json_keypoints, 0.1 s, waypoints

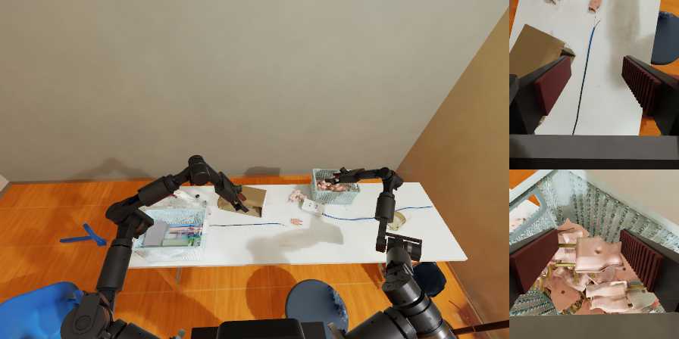R 790 -480 131, 56 36 -75, 55 -84 0, 65. L 529 33 274, 6 -46 -88, -99 -17 2, 56. Camera -77 13 1198, 67 -3 -75, -4 -100 0
{"right": {"points": [723.4, -523.1, 220.8, 767.2, -444.5, 130.9, 813.4, -515.3, 131.2]}, "left": {"points": [521.1, 88.7, 380.2, 491.0, 26.9, 274.7, 566.2, 39.6, 273.4]}}

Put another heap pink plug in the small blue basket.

{"right": {"points": [723.6, -523.1, 220.9, 764.6, -440.2, 131.0, 816.2, -519.6, 131.2]}, "left": {"points": [523.2, 89.7, 378.4, 491.8, 27.6, 273.2, 568.4, 39.9, 271.7]}}
